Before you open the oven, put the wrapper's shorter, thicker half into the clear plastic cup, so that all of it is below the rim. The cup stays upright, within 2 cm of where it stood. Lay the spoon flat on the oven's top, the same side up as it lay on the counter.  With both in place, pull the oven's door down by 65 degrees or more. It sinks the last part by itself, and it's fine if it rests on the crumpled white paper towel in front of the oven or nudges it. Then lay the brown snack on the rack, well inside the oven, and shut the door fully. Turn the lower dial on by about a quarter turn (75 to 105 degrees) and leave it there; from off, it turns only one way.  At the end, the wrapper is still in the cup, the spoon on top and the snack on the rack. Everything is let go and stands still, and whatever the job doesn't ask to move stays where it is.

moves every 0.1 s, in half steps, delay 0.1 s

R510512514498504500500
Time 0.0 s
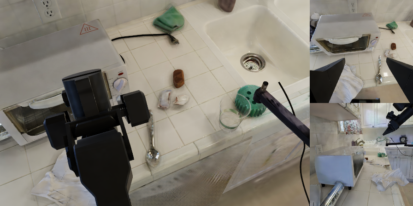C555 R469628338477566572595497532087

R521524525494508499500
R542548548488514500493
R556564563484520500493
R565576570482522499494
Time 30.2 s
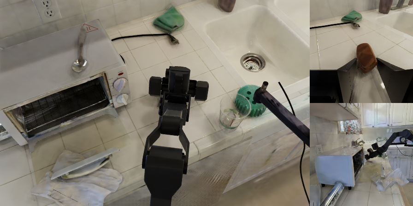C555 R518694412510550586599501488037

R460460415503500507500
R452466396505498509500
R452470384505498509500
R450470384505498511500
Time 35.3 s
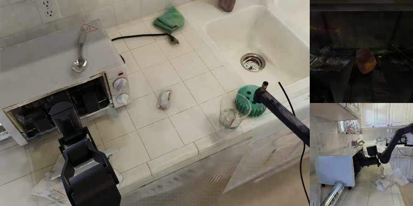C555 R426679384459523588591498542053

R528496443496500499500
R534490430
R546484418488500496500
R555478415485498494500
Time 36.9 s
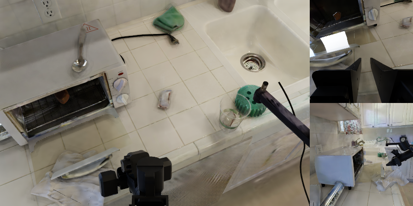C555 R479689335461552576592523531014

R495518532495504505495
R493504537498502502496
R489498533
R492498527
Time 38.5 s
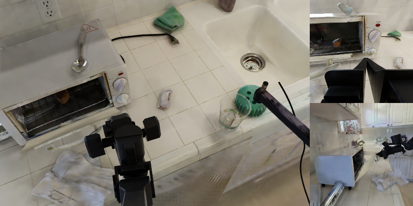C555 R472666359468532589594499534000

R466452570494490497500
R465462572492490497500
R471474562494492497500
R475484549496494497500
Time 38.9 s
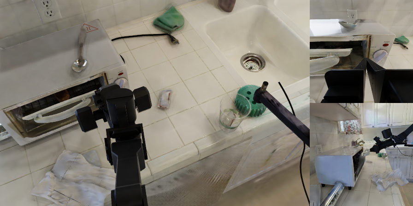C555 R465658372462537585591499541000

R483492532
R489492521498498500500
R494494513
R496498512500498500500
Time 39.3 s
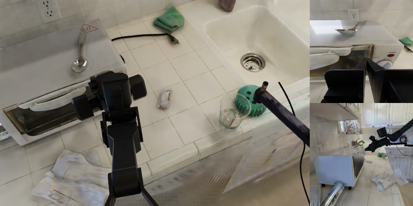C555 R462657378461539583590499543000

R497498508
R497496504
hold
hold
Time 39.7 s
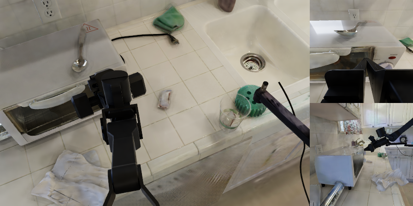C555 R462657379460539583590499544000

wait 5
R507500483
R515502466
R521534454501498492514
R523566455502494484510
R542590474505488479521
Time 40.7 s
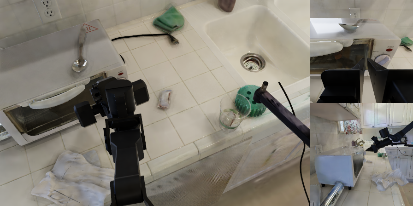C555 R464660373460539583589496545010

R561594497507486477512
R554584518504490474515
R542570530498494473500
R523546525497496481500
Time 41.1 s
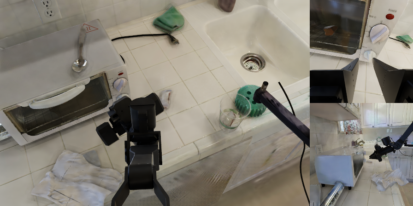C555 R474677373459543581583481552031

R516530516498500488500
R505516505
R502508500
R502504500
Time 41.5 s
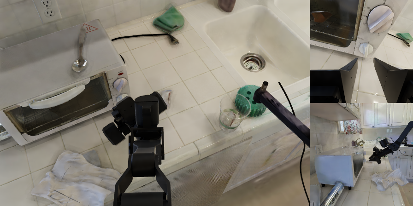C555 R477682375462547580581475553033

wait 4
R495506509
R488508525
R485508532502498500495
R483508534502498500495
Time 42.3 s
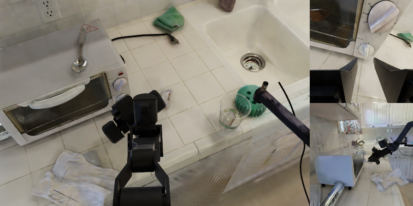C555 R475684378462547580581475553030

R488506525
R491504517
R495502509
R497500504
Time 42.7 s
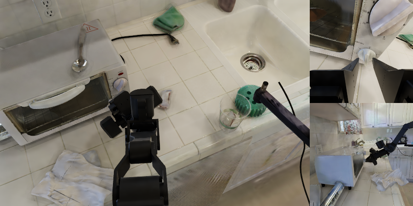C555 R473685383462547580580474554028

R502500500500502500495
R500498500500502500495
R500500500500500500490
R500498500500500502490
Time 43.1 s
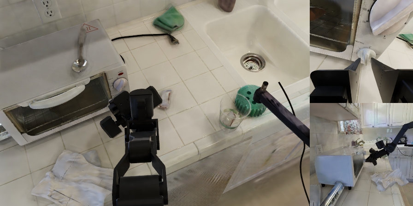C555 R473686383462547580581475553018

R500498500500500500492
R500498500500500500495
R500500500500500500495
R502498502500500500495
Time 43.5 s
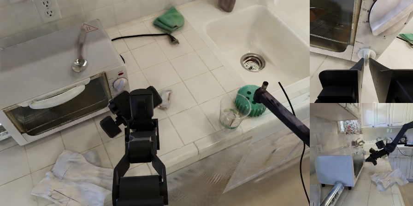C555 R473686383462547580581475553008

R500498502500500500495
R498498502502500500495
R498500500496506512505
R500500500488512525500
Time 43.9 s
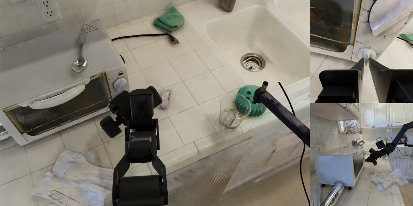C555 R473686383462547580581476553008

R502498500480520542500
R500498500476526551500
R500498500474530557500
R500500498474528557500
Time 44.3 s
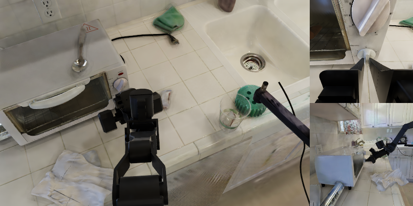C555 R473685383461547579591507541008

R502500498474528555500
R504500499472530555500
R504500501472530557500
R504502501474530557500
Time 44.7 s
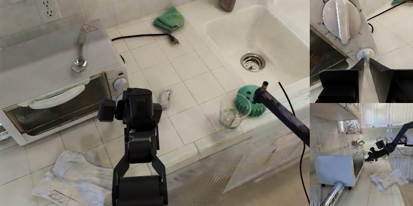C555 R473684383460547579587547516007

R504502499474530557500
R506502499472530555500
R506504499472528553500
R506502501477526549500
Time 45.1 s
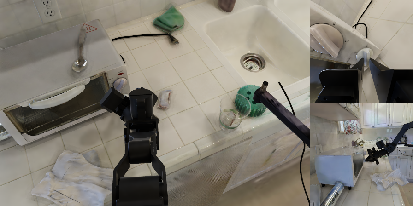C555 R473684383459546579563577488008

R504504499483520534500
R506504499487514522500
R506506499493506509500
R506504501
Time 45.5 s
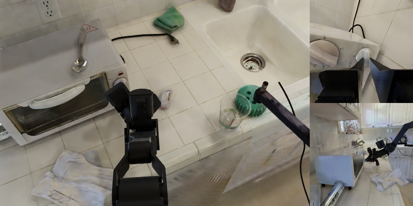C555 R473683383459545579543586473008

R506506499
R506506501
R506506501
R506504501
R504504501
R504504501
R504504499
R505504497500502500514
R507504495
R509504491498502498505
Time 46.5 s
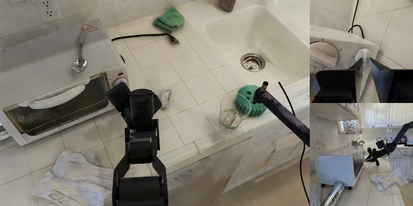C555 R474684383460546579542586472019

R501496490500498500493
R508490473500498500511
R518484460498500500510
R524474449500500500514
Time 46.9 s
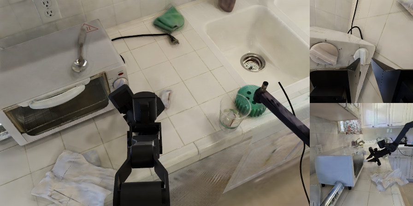C555 R477682380461546580542586471025

R524468443500500500509
R519476454500498500509
R510482471
R502492486
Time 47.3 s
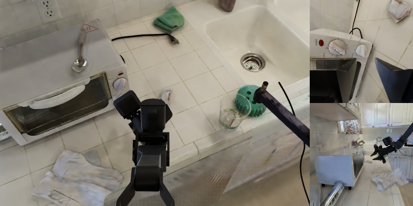C555 R481677371461546580543586471039

R501498496
hold
hold
hold
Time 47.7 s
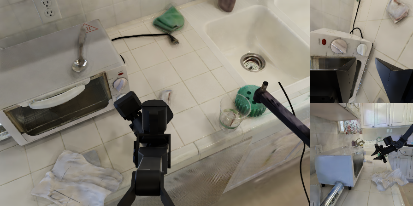C555 R482676370461546580543586472039

hold
hold
hold
hold
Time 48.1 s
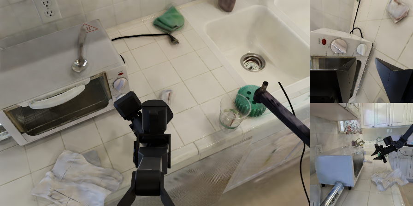C555 R482676370461546580543586472039

hold
hold
hold
hold
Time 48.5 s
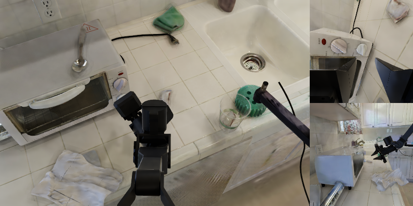C555 R482676370460546580543586472039

hold
hold
hold
hold
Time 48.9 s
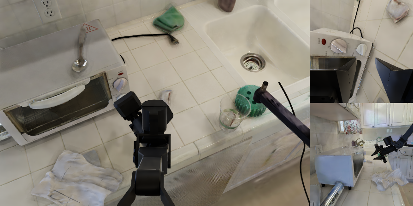C555 R482676370460546580543586472039

done
